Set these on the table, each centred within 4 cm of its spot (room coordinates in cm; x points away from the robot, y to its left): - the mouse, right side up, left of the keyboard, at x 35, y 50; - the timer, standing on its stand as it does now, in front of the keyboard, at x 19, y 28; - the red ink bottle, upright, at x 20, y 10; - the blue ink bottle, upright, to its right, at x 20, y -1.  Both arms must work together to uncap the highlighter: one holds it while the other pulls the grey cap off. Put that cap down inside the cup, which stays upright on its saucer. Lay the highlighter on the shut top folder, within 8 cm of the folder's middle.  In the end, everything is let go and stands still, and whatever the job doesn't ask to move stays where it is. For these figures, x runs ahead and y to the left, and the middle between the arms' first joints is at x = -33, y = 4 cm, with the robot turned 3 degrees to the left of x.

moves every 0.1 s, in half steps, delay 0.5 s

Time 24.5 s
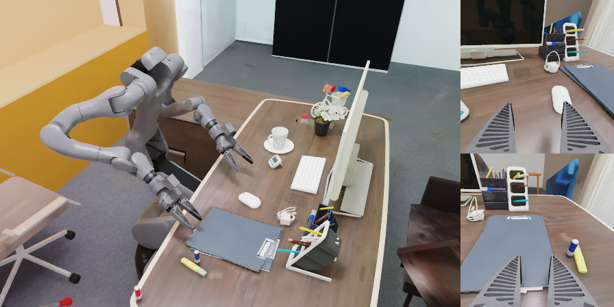C534 R465790545570554454448495415054e326717597 L520785636561550439433491426094e421760752

R466502457502514499500e499512523 L505506484502504499500e529504498
R457504444503518501500 L502508478504506500500e537504494
R449508439504522503500 L501508472504508500500
R463510461502514504500 L501504481
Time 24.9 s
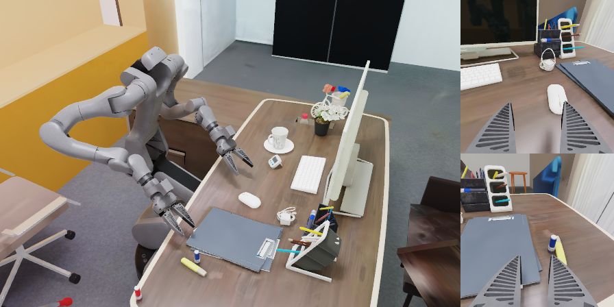C534 R458790535565554446438497422054e325717601 L520786632559552438431493428094e426762750

R463508461502514504500 L500504482502504499500
R452508448502518504500 L496508475504506500500
R448508439502520504500 L499510473504506500500
R464510462502512504500 L505504484
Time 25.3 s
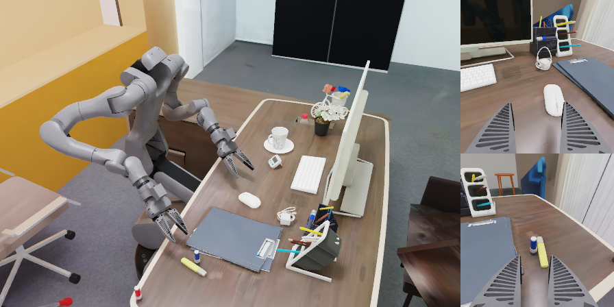C534 R452789525559553439429499430054e325719604 L520788628557553437428494431094e431763748

R464510462503512501500 L503504485502504499500
R453510450504516503500 L500506479504506500500
R448508439504520503500 L500506475504506500500
R464508462502512504500e510520506 L502502483
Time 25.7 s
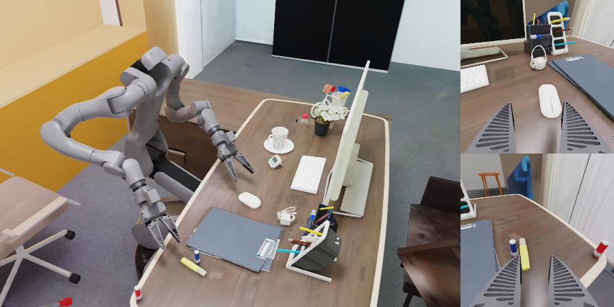C534 R444789516551554433421499438054e325721605 L520789623554554436425496434094e436764745

R464508462501512502500e510522506 L501504486502504499500e524498499
R456508451503516501500 L500506482e530498497
R449508441504518503500 L502506483504504498500
R465508464504512503500 L503500489
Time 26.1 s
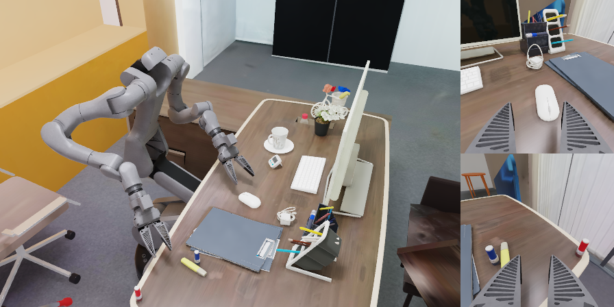C534 R437789506544555429415500447054e326723605 L520790619552556435423497436094e440765743

R470508469504510503500 L502502490503502501500
R467508463504510503500 L498504488501504502500
R466506461502510504500e513520495 L500504487
R471508470502510504500e513520500 L499502489
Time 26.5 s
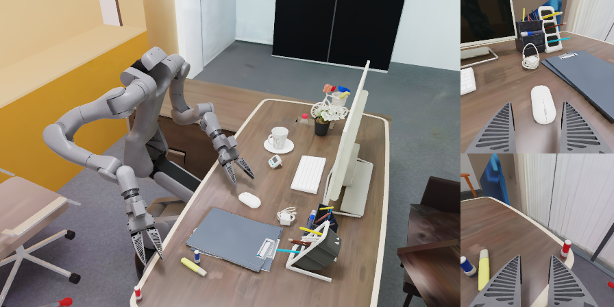C534 R430789497537555425410501456054e328726605 L519791616550556434422498438094e445765741

R479508482503508501500 L497500490500502500500
R482508487 L497500490e520496499
R482508487501504502500 L500502491502502499500e522496499
R483508489 L504500495
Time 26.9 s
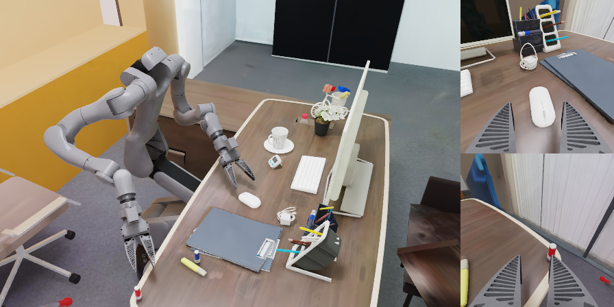C534 R424789489531556423407501463054e330728603 L520792614549557434420499439094e448765740

R485506490504504503500 L503500496
R486506491 L501502497
R489506492502502504500 L500502496501502502500
R488508495501502502500e508512502 L500502496e517496502
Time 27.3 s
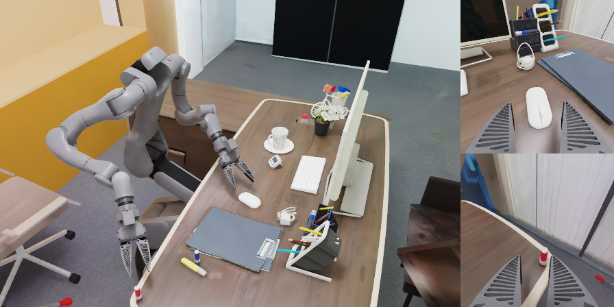C534 R421789484528556422406501467054e332731603 L519792612548557434420499440094e449764739

R488508495503504501500e509514504 L500502496e519494506
R488506495 L504500500
R492506498
R492508502
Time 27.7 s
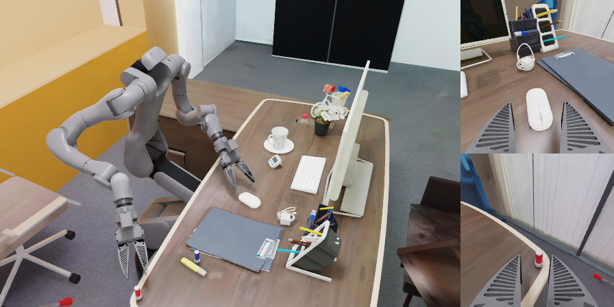C534 R419789482526556421405501469054e333732602 L520792611548557434419500441094e451764739

R493508504
R495508503
R495508503
R493508504
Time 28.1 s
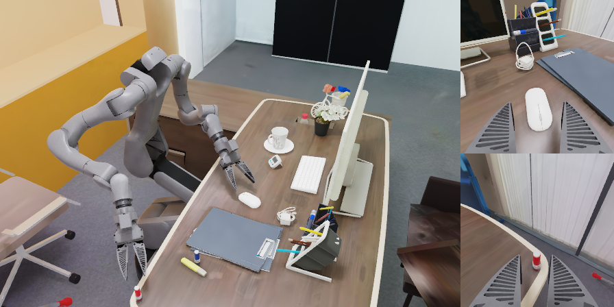C534 R418789480525556421404502471054e334733602 L520793610547558434419499441094e453764739

R494508506
R496508505
R495508503
R493508504
R494508506
R496508505
R496508505
R497526495 L507516492
R500542487 L516532483
R504544478 L519538481
R505534475 L520532483
R506526477 L517526484501502497500e522494499
R504522482 L514520488e523494501
R502512487 L511512494
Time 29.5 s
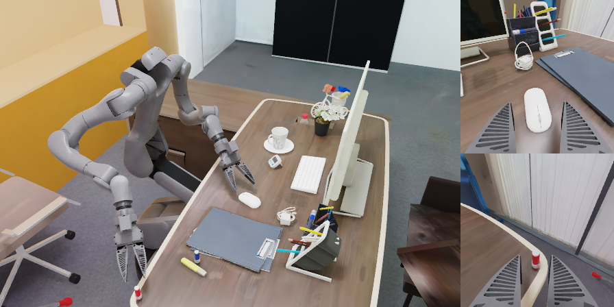C534 R418792480524557421404501471054e335734601 L520795609547558434419499442094e454763739

R502510490 L509510495
R502510490 L505510493
R500510491 L506510494
R500508491 L506508494
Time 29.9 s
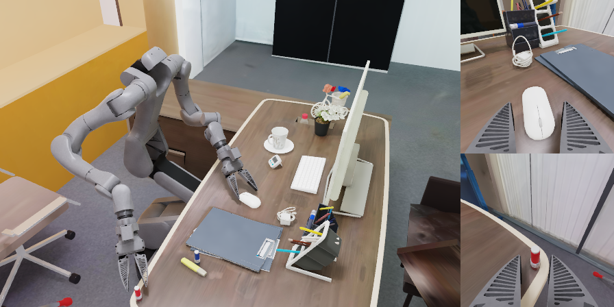C534 R419799476524557422404501471054e338737599 L523801605547558433418499442094e457763739

R500510491 L505508493
R500508491 L505508493
R501508493 L506506494
R500506496 L505502497
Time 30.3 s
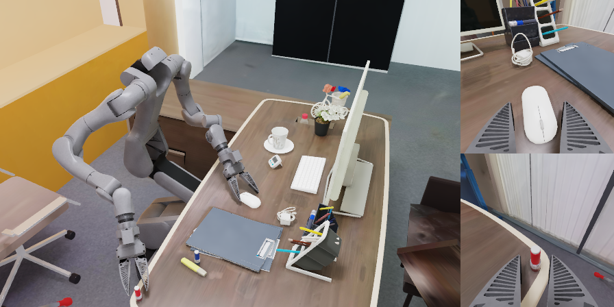C534 R420801474524557422404501471054e339738598 L524804604547558433418500442094e459762738

R498502496501500502460 L502500499500500500460
R499500498501500502460 L502498499500500500460
R496502500501500502465e505506504 L502500499500500500460
R494504501500502500482e504506507 L500500500500500500460
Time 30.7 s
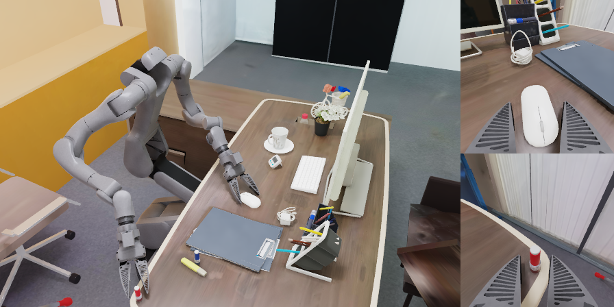C534 R420803473524557422404501471054e340739597 L525806603547558433418500442094e460762738

R495506503501500502483 L500500500500500500460
R496504502503500501483 L501500502500500500460
R496502500
R494504501
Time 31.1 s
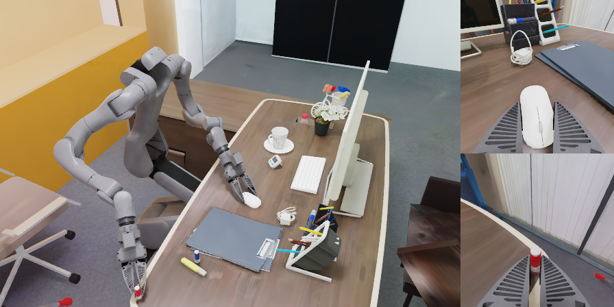C534 R421803472525557421404501471018e341739596 L525806603547558433418499442061e460762738

R495506503
R495506503
R495506503
R495506503
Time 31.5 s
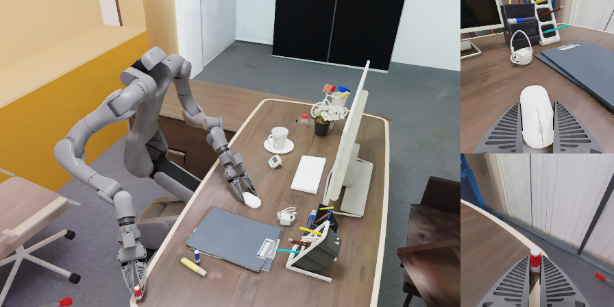C534 R421803472525557421404501471018e341740597 L525806602547558433419499442061e460762737

R495506503
R496506502
R498504501
hold
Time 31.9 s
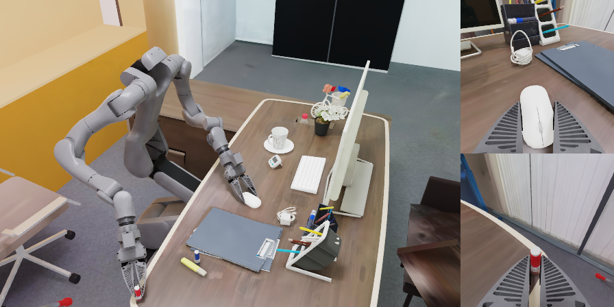C534 R421803472525557421404501471018e341740597 L525806603547558433418499442061e460762738

hold
R503476505500498500490 L504482503
R507450512500496500490 L505464504500498500490
R530438539498488501490 L514446513500492500490
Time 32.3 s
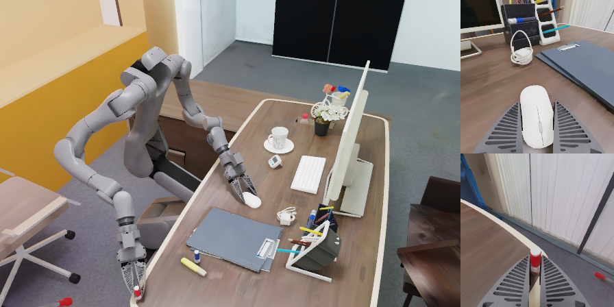C534 R420803472524557422404501471018e341740597 L525806603547558433419499442061e460762737

R548442565499482503490 L525436525500488500490
R548466570501482502490 L529450530498486501490
R545486564501484502490 L528470532498486501490
R543496561500484500490 L528480535500486500490
R530500543500490500490 L517488523500490500490
R530500540500490500490e498504513 L519492524499488503490e502500504
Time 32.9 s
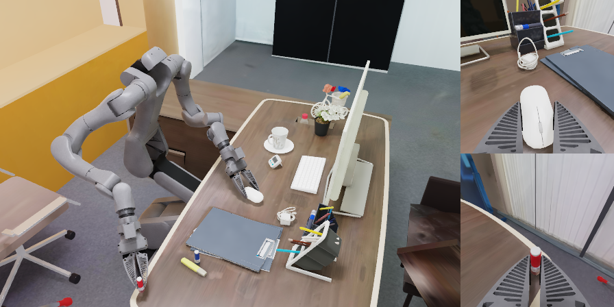C534 R425793477529557423406501466018e338736597 L529798606550558436421500439061e459763736

R540498549500486500490 L530494536499484503490e501498506
R547500559500484500490 L540492542500482500490
R530500540498488501490 L525494525500490500490
R531498542500488500490 L521496523500490500490
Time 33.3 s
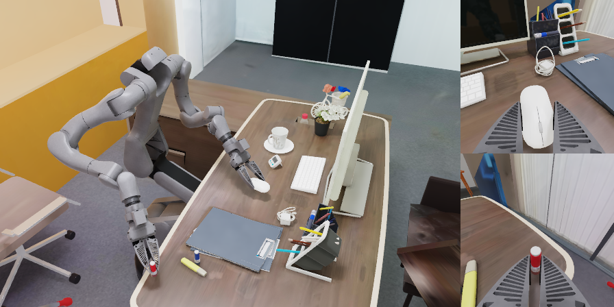C534 R434790489537557427410501456018e335733599 L535792613556558441427501431061e457764734

R541498553500486500490 L529496534500484500490
R550500560500484500490 L535494540498482501490
R533498541498488501490 L524496528500488500490e503498505
R533498541498488501490 L524496528500488500490e507498505
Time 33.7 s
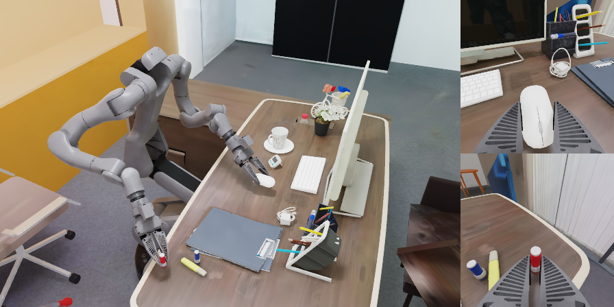C534 R441790498543558430415501448018e334733601 L542790620562558447435500424061e456764734

R541500553500484500490 L537494535499484498490
R548500561500482500490 L541494539500480500490
R531500542498488501490e502504504 L526496527500486500490
R534498543498488501490e504506503 L526496527500488500490
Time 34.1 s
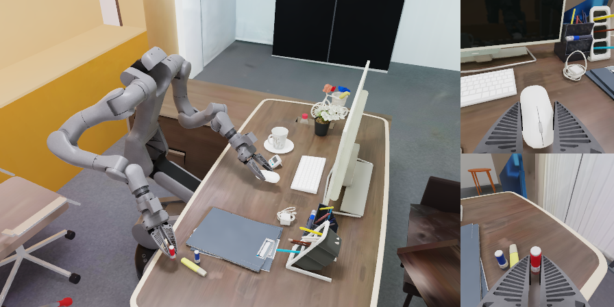C534 R448790507549558435420501441018e333732601 L547790627567558453443500418061e454765732

R543496552499484498490 L534496539500484500490
R551496559499482498490 L539496543500480500490
R535498540500488500490 L527496526498486501490
R535496540499488498490 L529492525497486499490
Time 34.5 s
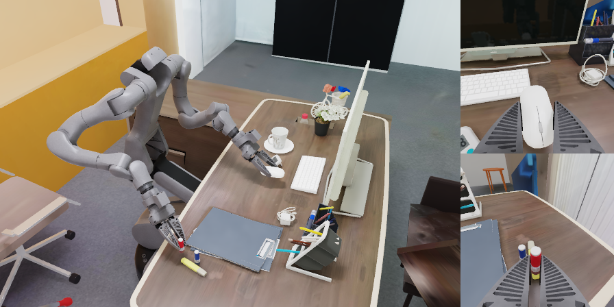C534 R456790517555558440426501433018e333731600 L554789634572558461452500412061e454765732

R543496552499484498490 L537492535499482498490
R551494559499482498490 L540492542500480500490
R537492539497488499490 L527492526500486500490
R536494542498488501490 L527492526500486500490
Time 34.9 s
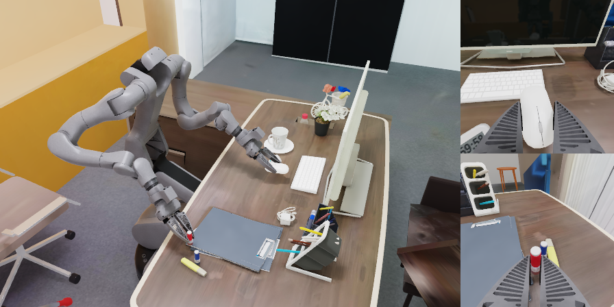C534 R463791527561558446433501426018e333732600 L560788641575558469462500408061e453766729

R543496552500484500490 L535494536500484500490
R551496559499482498490 L540492542499480498490e496500462
R536496542499488498490 L527492526499486498490e490500464
R537492539499488498490 L522496516496488502490
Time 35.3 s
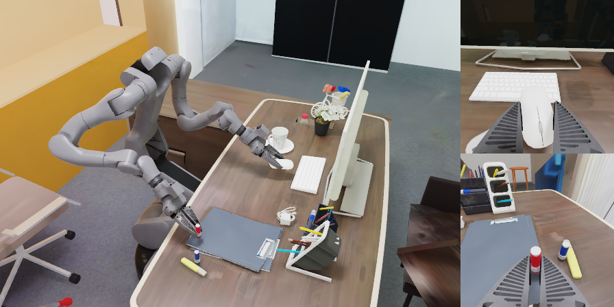C534 R471791536566558452440501420018e334732597 L566787649578558477473500404061e452766725

R542496550497484499490 L533496532498484501490
R549496558497482499490e526520481 L539492540500480500490
R537492539499488498490e521518489 L529492525499486498490
R538490538499488498490 L528490523499488498490
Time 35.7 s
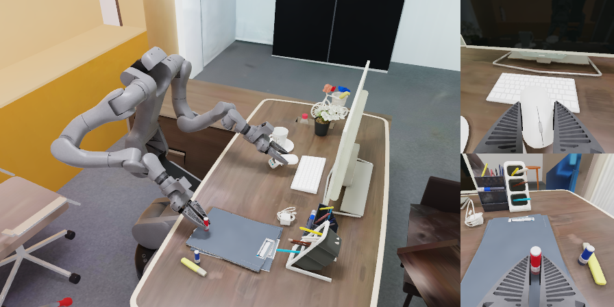C534 R478791546570558459448501414018e337733593 L573786657581557487484501401061e453766721

R544496554499484498490 L536492538500484500490e508494464
R550494560499482498490 L542490541500480500490e511490456
R537492539499486498490 L525494514496488500490
R538494537499488498490 L528490519497488499490
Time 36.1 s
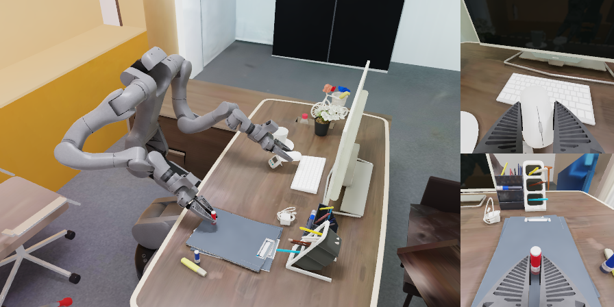C534 R486791556574558465457501410018e340735590 L579786663581558496495500400061e453765715

R543500552500484500490 L535492536500482500490
R551494557500482500490 L541488539499480498490
R536492538497488499490e534520487 L528488523499488498490
R537492535497490499490e534522491 L529490525499488498490
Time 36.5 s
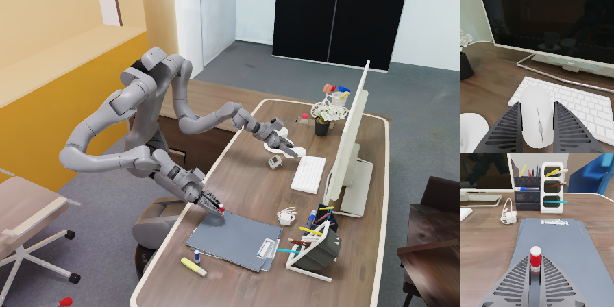C534 R493791565577558473466501406018e345738586 L585785671581558505506500400061e455764710

R543494547499486498490 L535492536500482500490e521486471
R553490553498484496490 L539488540500480500490e527482465
R538492537499488498490 L529488516497488499490
R537488532499488498490 L529488521499488498490
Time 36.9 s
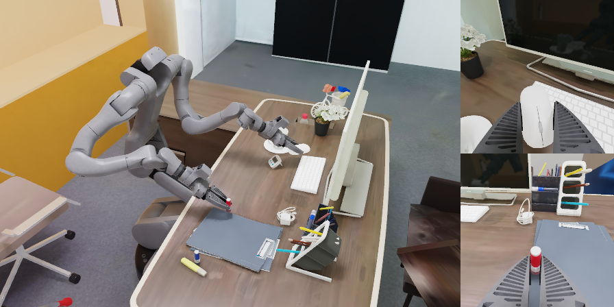C534 R501791575579558482476502403018e352741581 L591784677580558513516500401061e459762706

R544494549499486498490 L535490536499484498490
R551492557499484498490 L541488539499482498490
R539488531498490496490 L531488524499488498490
R540488533498488496490 L531488524499488498490
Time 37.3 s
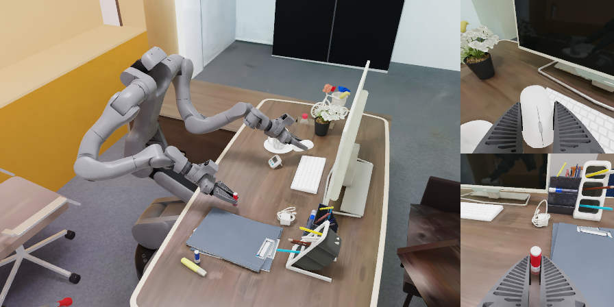C534 R508791585581558489485502401018e360745578 L598784685578558522527500404061e464760702

R544494549499484498490 L535492536502484499490e530476480
R552490552499484498490e564528505 L541490539501482497490e535472477
R542488532498490496490e546524510 L532490513496490497490
R541488535498490496490 L529498516497490499490
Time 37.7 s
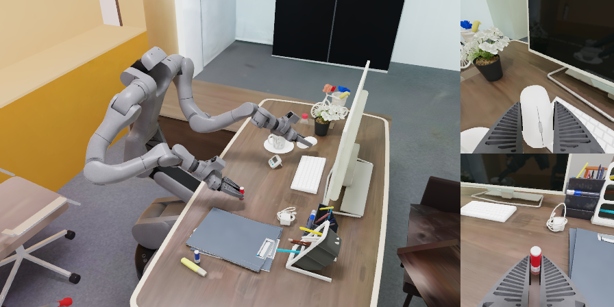C534 R516791595581558497495502400018e369748576 L604783692576558530537500407061e469757700

R544494549499486498490 L533512528500486500490
R553488553499486498490 L538514537501484497490
R540486533498490496490 L527504526501490497490
R541488535498490496490 L519516519500492500490
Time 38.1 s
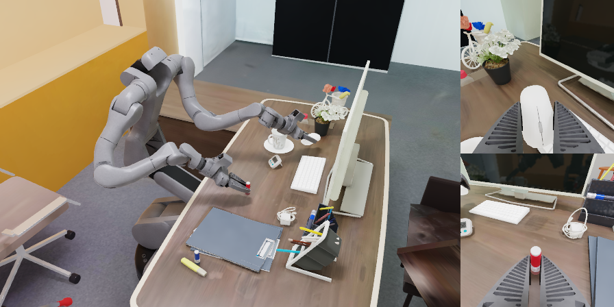C534 R523792604581558505505502400018e379752575 L610783700572558538547500412061e474753697

R546498548499488498490 L518536517500494500490
R553494553499486498490 L519544519502494499490
R541490535500490496490 L514530513
R536504529500492496490 L508524507
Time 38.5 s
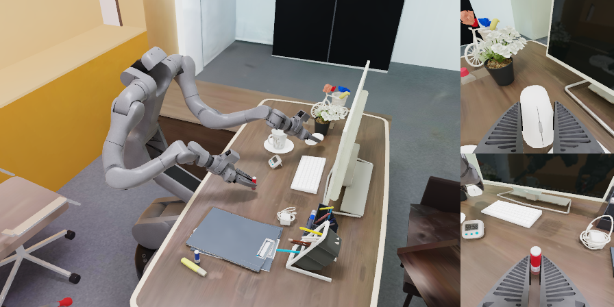C534 R530792614580558512514502401018e389755576 L616786705569558544554499416061e480750697

R533518532499492498490 L506528503
R537510532501494497490 L505532504499498498490
R534502525502496495490e520508517 L504526503
R525498518502496495490 L503516501
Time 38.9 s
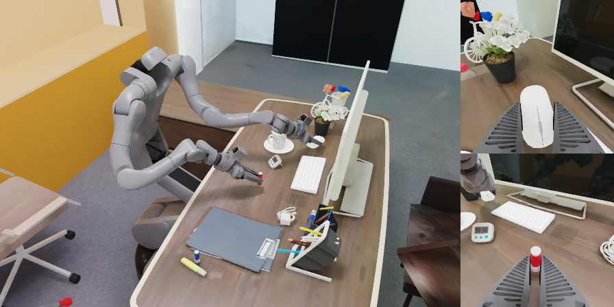C534 R538793623579558519522502403018e398757578 L619793709567558547557500418061e483748699

R516502514 L503512501
R513504507 L504512503
R512504505 L504510503
R510502506 L503506501
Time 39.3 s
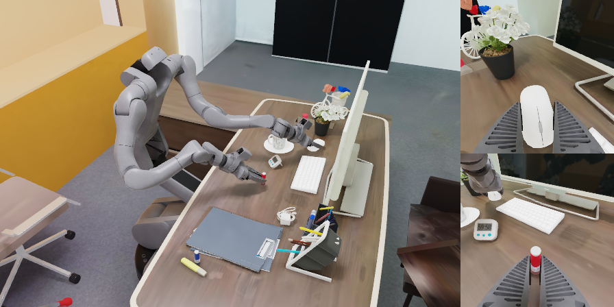C534 R542798629577559523528501404018e404758579 L620799709567558547558499419061e484748700

R510502506 L503504501
R510500506 L503504501
R508500507 L503506501
R508500507 L503506501
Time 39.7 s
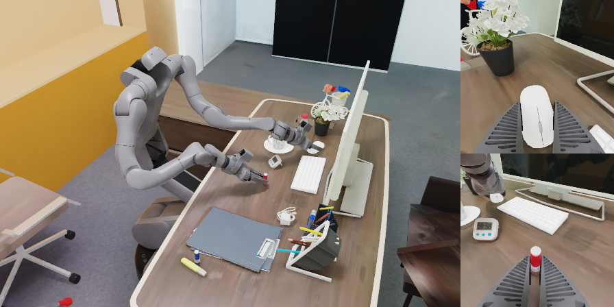C534 R544801631577559524529501404018e404759581 L620803710567558547558499419061e484748701

R507498505
R505496504
R505496504 L504496498
R505496504501500497533 L504496498500500500530
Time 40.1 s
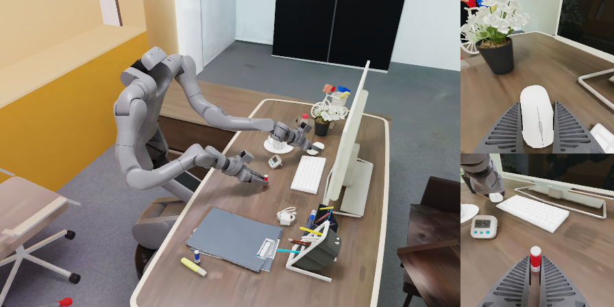C534 R545803631577559524529501404018e404759581 L620804710567558547558499419061e484748701

R505496504501500497533 L502498499500500500530
R503496505501500497526 L501498502500500500526
R505492504 L500500500500500500505
R505492504
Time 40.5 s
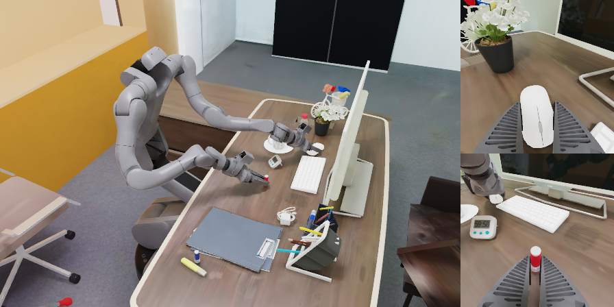C534 R545804631577558524529501404018e404759581 L620805710567558547558499419061e484748702

R506490503
R506490503
R506490503
R506490503
